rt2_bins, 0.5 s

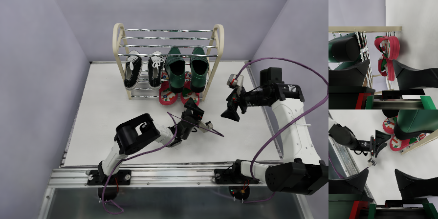R 254 -230 242, 34 69 -64, 90 -44 -1, 88. L 345 -103 105, 86 -48 -15, -15 3 -99, 75. Camera -115 41 855, 50 0 -86, -1 -100 0

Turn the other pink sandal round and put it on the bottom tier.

0 128 128 128 128 128 128 0 114 134 148 127 128 127 38
